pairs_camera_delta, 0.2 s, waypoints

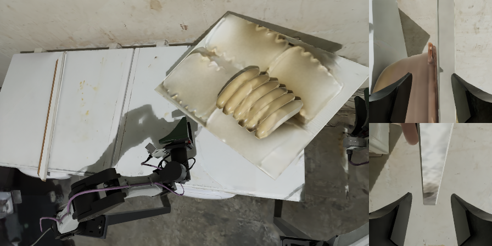R 520 -74 691, -60 -71 37, -25 -27 -93, 58. L 1 2 831, -14 -93 33, -21 -30 -93, 58. Camera 928, -24 -29 -93

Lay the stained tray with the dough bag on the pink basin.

R: position x=+7 y=+7 z=-1 rotation rx=-1.7 ry=-1.6 rz=-1.2 grip=-1 | L: position x=-9 y=+8 z=-18 rotation rx=+0.0 ry=+0.9 rz=-1.9 grip=-1
